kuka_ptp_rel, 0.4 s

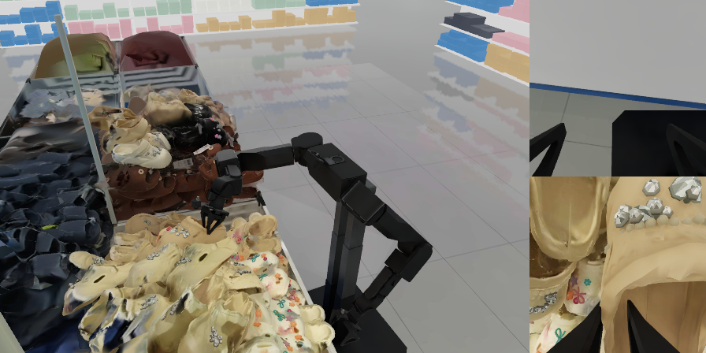R joints -80 19 73 -99 -76 -58 68, 642 -2 1204, 51 32 -80, 33 -93 -16, 22. L joints -43 -9 5 87 9 -6 2, 206 280 713, 71 -1 -70, -1 -100 0, 99. Torso joints 20. Base. Camera 903 1134 2191, -33 -77 -55, -92 40 0

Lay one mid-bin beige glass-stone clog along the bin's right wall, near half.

R: PTP_REL {A1 -0.54, A2 -0.03, A3 0.14, A4 -0.18, A5 0.00, A6 -0.03, A7 0.00}
R: GRIP(0.0)
L: GRIP(99.3)
